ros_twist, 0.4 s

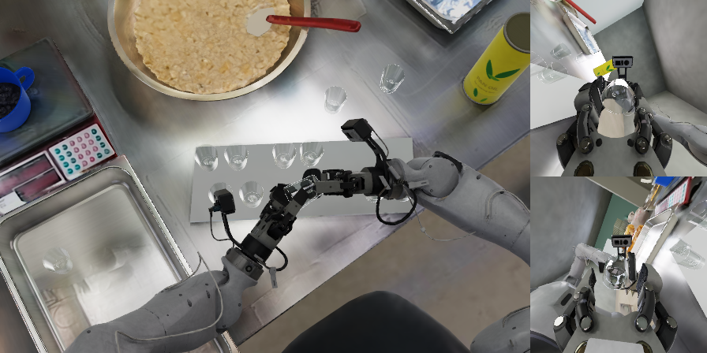R 409 -172 216, 39 90 18, 43 0 -90, 76. L 408 -142 217, 37 -91 18, -42 0 91, 53. Camera 194 53 1194, 27 -16 -95, -51 -86 0

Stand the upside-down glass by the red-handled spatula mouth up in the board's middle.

right_twist: {linear: {x: 0.005, y: -0.085, z: -0.005}, angular: {x: -0.05, y: 0.02, z: 0.01}}
right_gripper: {position: 0.076}
left_twist: {linear: {x: -0.001, y: 0.011, z: -0.006}, angular: {x: 0.06, y: -0.01, z: -0.03}}
left_gripper: {position: 0.012}
